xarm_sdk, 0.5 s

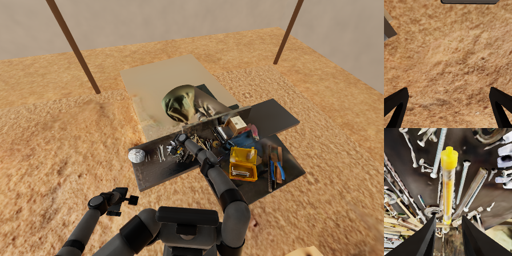R 591 87 50, 34 -11 -93, 51 86 8, 29. L 125 370 140, 1 0 -100, -100 0 -1, 89. Camera -117 -14 1102, 64 3 -77, 6 -100 1
right.set_servo_cartesian([590.7, 86.9, 50.5, 174.9, 20.5, 147.7])
right.set_gripper_position(273)
left.set_servo_cartesian([125.4, 370.2, 140.2, -179.3, 0.2, -90.1])
left.set_gripper_position(842)

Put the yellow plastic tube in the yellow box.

right.set_servo_cartesian([586.6, 90.1, 19.7, 175.0, 19.9, 147.9])
right.set_gripper_position(278)
left.set_servo_cartesian([125.4, 370.0, 140.2, -179.3, 0.2, -90.1])
